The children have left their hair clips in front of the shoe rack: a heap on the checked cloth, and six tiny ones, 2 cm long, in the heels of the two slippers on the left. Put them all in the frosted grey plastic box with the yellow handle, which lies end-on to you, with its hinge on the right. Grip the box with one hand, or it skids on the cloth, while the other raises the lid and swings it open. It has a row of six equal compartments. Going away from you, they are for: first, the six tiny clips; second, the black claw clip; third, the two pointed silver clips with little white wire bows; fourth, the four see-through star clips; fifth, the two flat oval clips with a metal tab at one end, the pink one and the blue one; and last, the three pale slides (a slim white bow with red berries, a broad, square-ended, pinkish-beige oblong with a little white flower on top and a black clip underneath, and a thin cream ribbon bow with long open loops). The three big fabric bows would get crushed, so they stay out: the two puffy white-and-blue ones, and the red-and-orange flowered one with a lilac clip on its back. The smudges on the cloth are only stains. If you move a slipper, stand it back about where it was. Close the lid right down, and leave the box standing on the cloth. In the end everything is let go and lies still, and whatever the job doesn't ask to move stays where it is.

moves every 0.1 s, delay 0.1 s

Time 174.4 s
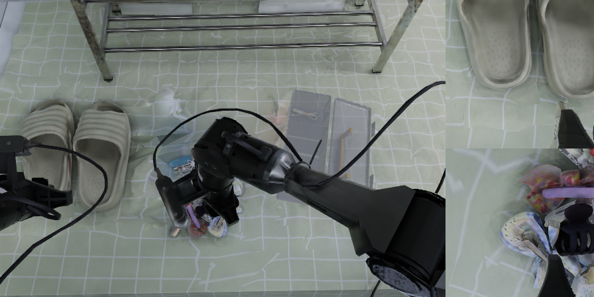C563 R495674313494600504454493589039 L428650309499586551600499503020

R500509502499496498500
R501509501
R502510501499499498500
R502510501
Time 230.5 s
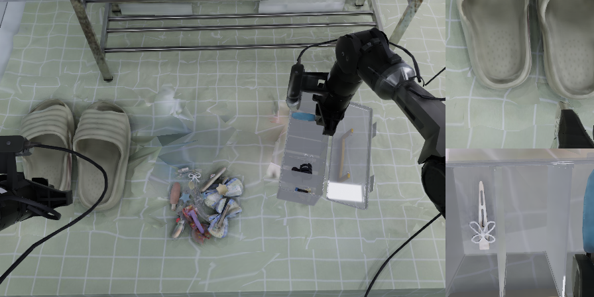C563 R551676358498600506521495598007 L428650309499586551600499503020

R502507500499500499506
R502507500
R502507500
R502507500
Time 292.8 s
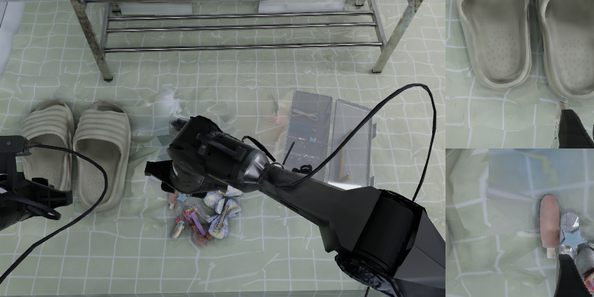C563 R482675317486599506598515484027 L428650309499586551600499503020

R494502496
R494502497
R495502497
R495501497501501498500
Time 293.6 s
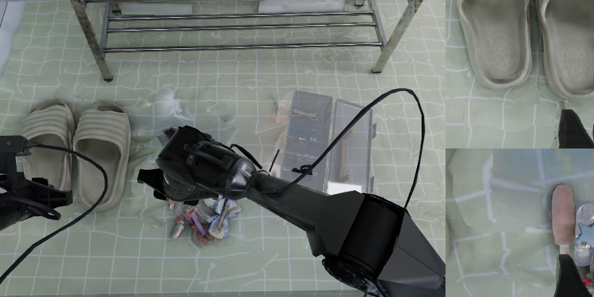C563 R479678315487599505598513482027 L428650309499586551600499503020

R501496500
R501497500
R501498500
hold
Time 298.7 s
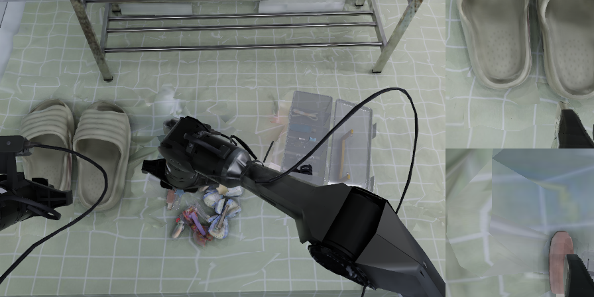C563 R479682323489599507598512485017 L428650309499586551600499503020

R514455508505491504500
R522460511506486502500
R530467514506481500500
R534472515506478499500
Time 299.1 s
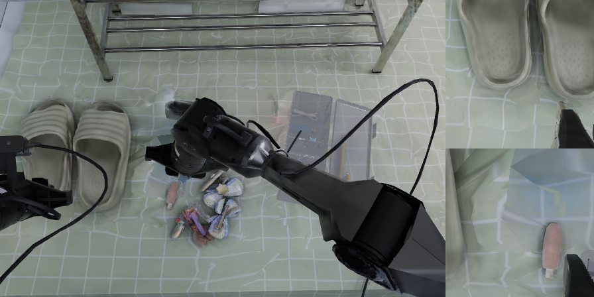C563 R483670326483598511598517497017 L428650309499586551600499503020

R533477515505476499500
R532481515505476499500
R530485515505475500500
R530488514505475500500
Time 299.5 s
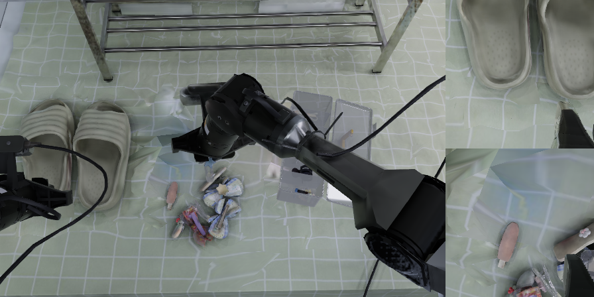C563 R494664331482598510596515523017 L428650309499586551600499503020

R528491515506475501500
R527493515506475501500
R527495515506475502500
R527495514506475503500
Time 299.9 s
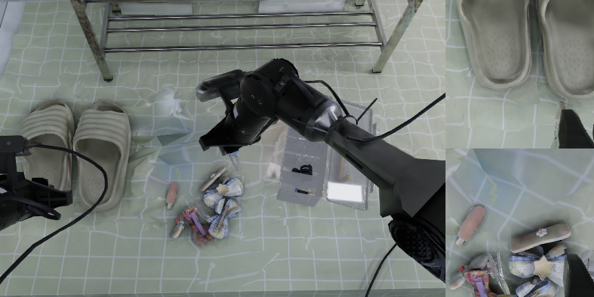C563 R504663335480598507586514549017 L428650309499586551600499503020

R528495514507475504500
R527494514508475504500
R528494514508475504500
R528493514509476504500
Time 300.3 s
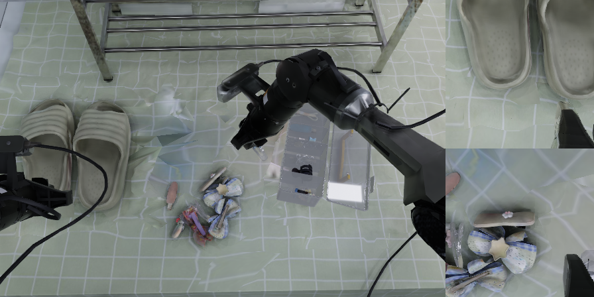C563 R514664339475597505569514571017 L428650309499586551600499503020

R530494514509476504500
R532494515510476504500
R532495515509478504500
R529495514508481504500
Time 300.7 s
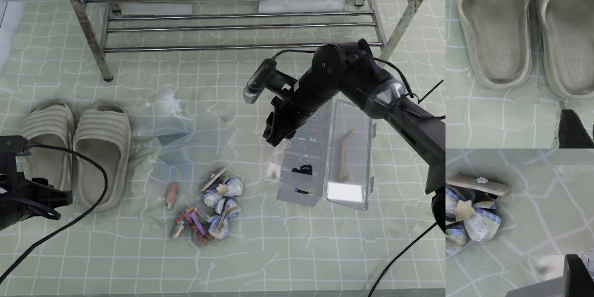C563 R524664344469595505547511588017 L428650309499586551600499503020

R524495511507484503500
R514495505505490502500
R511495502503492502500
R510495502502493502500
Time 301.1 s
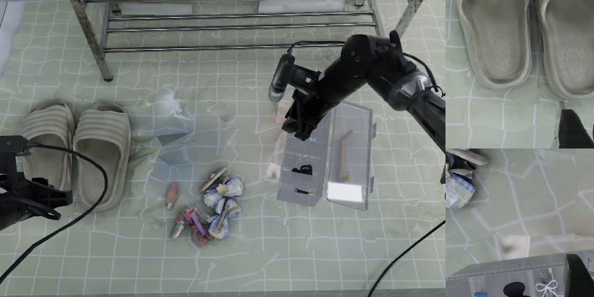C563 R532664348465594506532506595017 L428650309499586551600499503020

R511495502502493502500
R511495502502494501500
R509496501501495501500
R508496501501495501500
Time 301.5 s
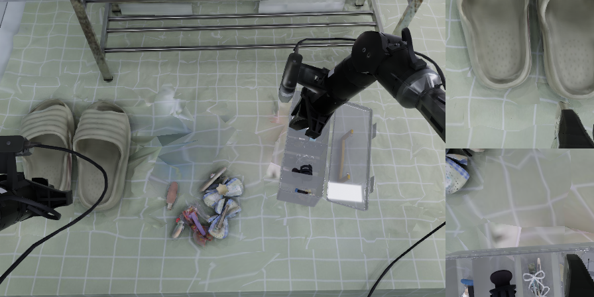C563 R535664350464593507526503597017 L428650309499586551600499503020

R508496501500496502500
R507496501500496502500
R504497500500497501500
R501497500
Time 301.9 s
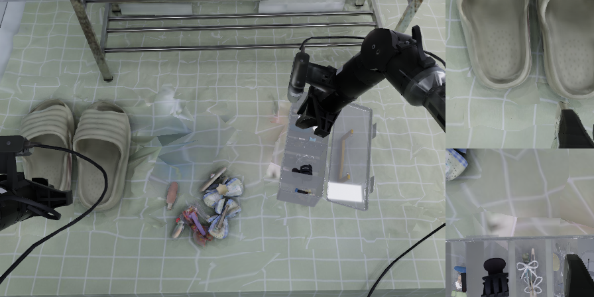C563 R538664350462592506522502598017 L428650309499586551600499503020

R500497499
R500497499
R500497499
R500497499
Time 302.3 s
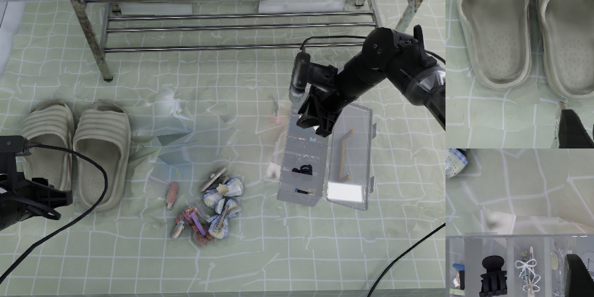C563 R538664350462592506521502598017 L428650309499586551600499503020

R500498500
hold
hold
hold
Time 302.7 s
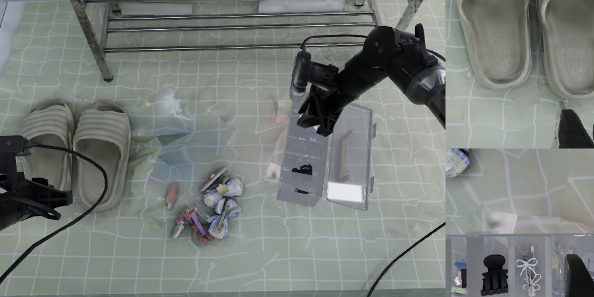C563 R538663350462592505520503598017 L428650309499586551600499503020

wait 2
R501510499
R502521499
R502529499
R502533500
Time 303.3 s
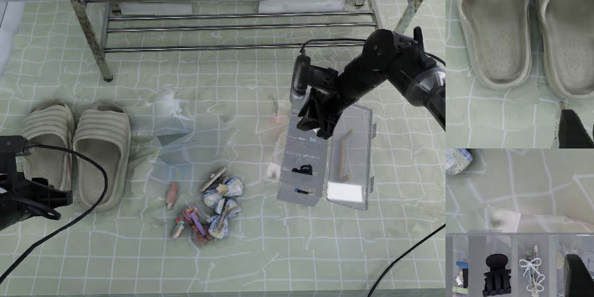C563 R538666349462592504519504598017 L428650309499586551600499503020

R501524501
R500515502
R499507502
R500504502
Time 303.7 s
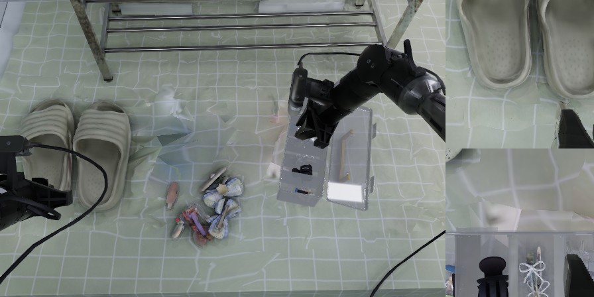C563 R539673349462592504519504598017 L428650309499586551600499503020

R500503501501501500514
R500503500501501500506
R500503500
R500503500
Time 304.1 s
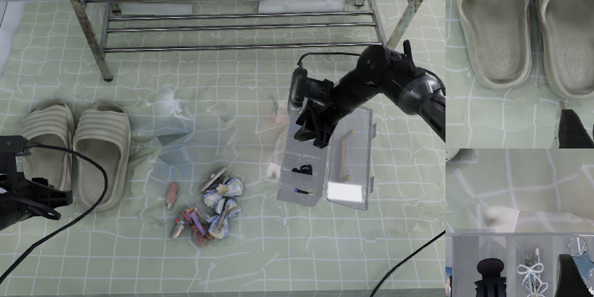C563 R538673349461592504520504598025 L428650309499586551600499503020

R500502500
hold
hold
R499491498498502499500
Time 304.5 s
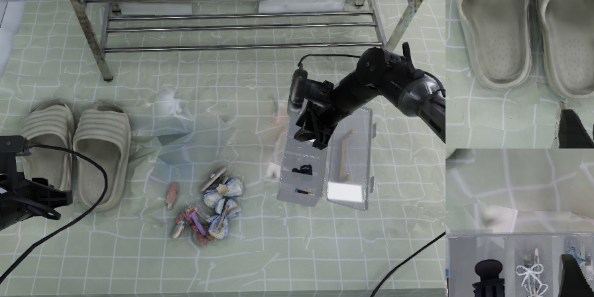C563 R539674350462592505521503598023 L428650309499586551600499503020

R498482496496505499500
R487483493493512498500
R475486489490517496500
R466491486489520495500
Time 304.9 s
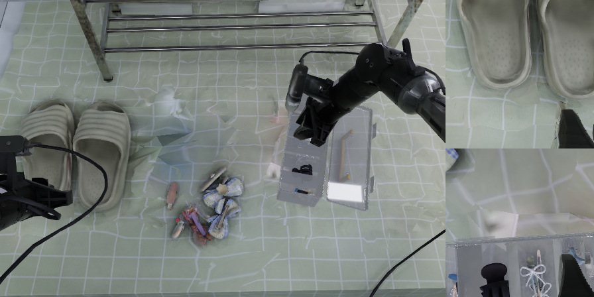C563 R537672349463593504529507595023 L428650309499586551600499503020

R464494485488521495500
R465498484489522495500
R467500484489523495500
R467500483490524494500
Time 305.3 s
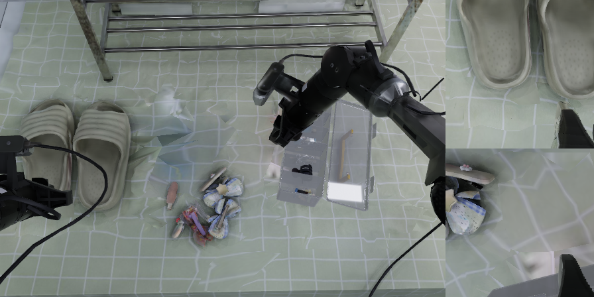C563 R525670345469595502550515585023 L428650309499586551600499503020

R467500483491524494500
R466499483492524495500
R467499482492524495500
R467499481493525495500
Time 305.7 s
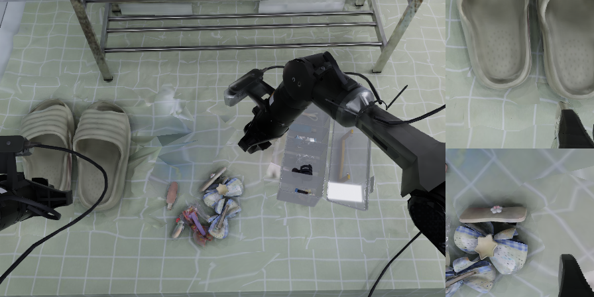C563 R514670339474597500571519568023 L428650309499586551600499503020

R468499480494525495500
R468498479495526496500
R468498479496526496500
R468497478497526497500
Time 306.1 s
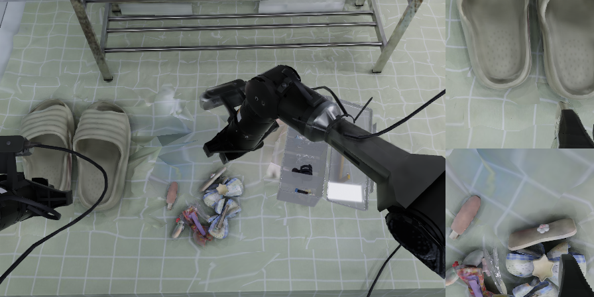C563 R502669333479598501588519544023 L428650309499586551600499503020

R469497478497526497500
R469497477498526498500
R469497476498526499500
R469501475498524499500
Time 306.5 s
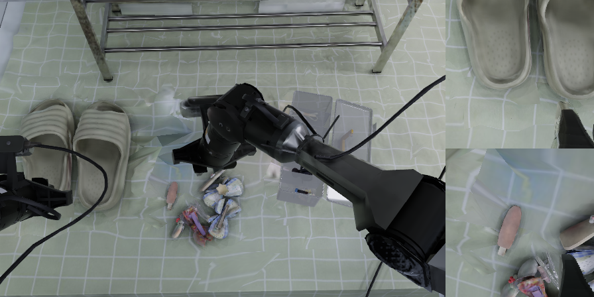C563 R491669325481598504597518518023 L428650309499586551600499503020

R469504476498522499500
R480504484499515499500
R483508487500511498500
R485510489500508498500
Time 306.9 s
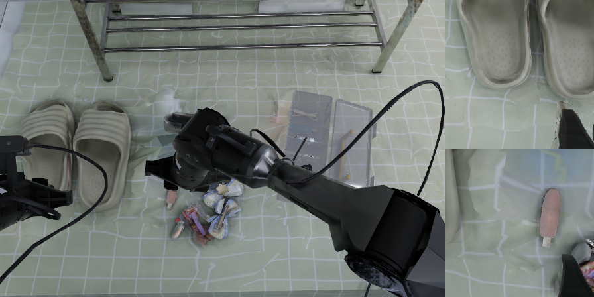C563 R482670317483598506598518497023 L428650309499586551600499503020

R484511490500508498500
R489507491500505498500
R492507493500503498500
R494507495
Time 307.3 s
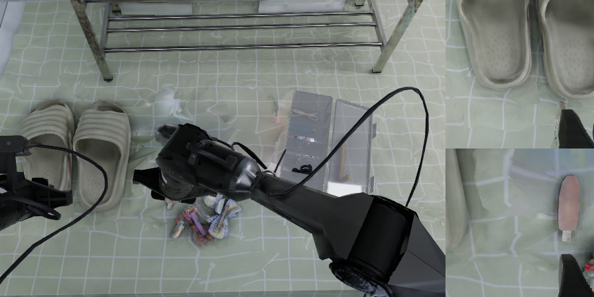C563 R477673314484598507598517490023 L428650309499586551600499503020

R494508496
R494508496
R495506497500501498500
R495505497
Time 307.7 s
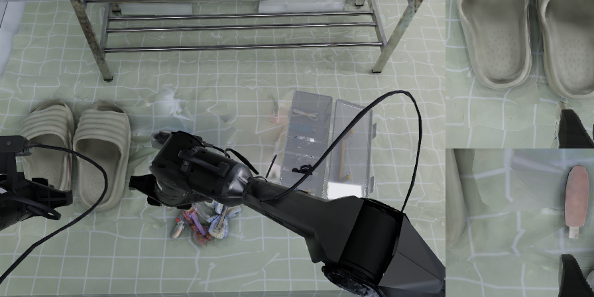C563 R475676312485599506598516489023 L428650309499586551600499503020

R495505497
R495505497
R497503498
hold
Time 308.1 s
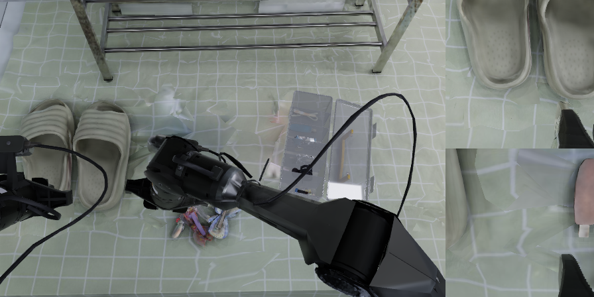C563 R473678312485599505598515489023 L428650309499586551600499503020

hold
hold
hold
hold
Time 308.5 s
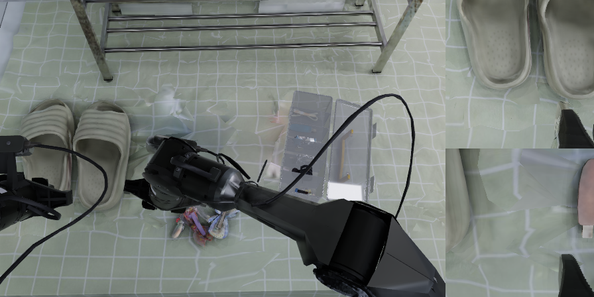C563 R473678312485599506598515489023 L428650309499586551600499503020

hold
hold
hold
hold
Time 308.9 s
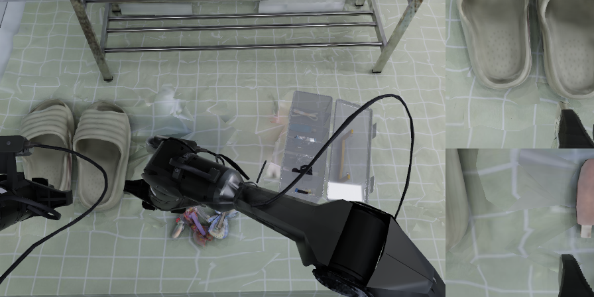C563 R473678312486599507598515489023 L428650309499586551600499503020

R500503500500500499500
R500506501
R500508501499500498500
R501509501
R501508502
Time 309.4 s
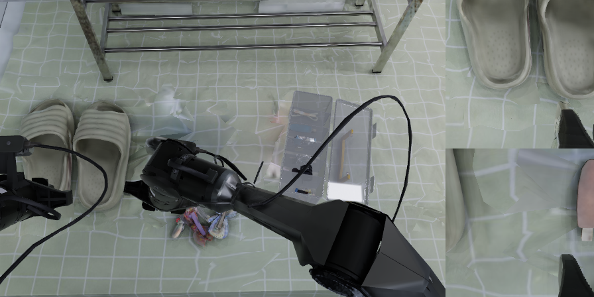C563 R473680312488599506598513489023 L428650309499586551600499503020

R501508502499500499495
R501509503499500499495
R501509503
R501509504499500499500
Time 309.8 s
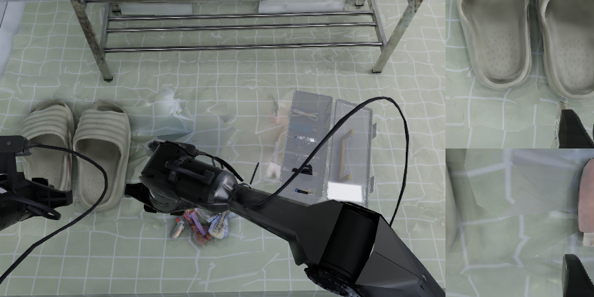C563 R473683312489599505599511489019 L428650309499586551600499503020

R500508504
R501508503
R501508503499500499500
R501508502
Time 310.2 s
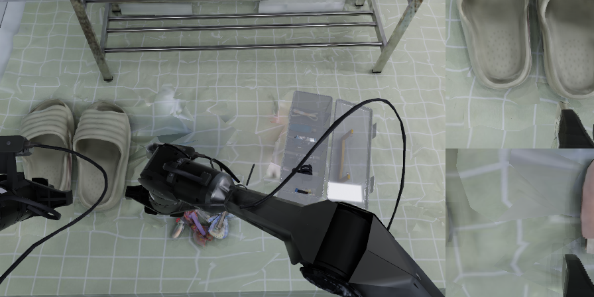C563 R473685312490599505599510489019 L428650309499586551600499503020

R501509502
R501507502
R501505503
R501504502
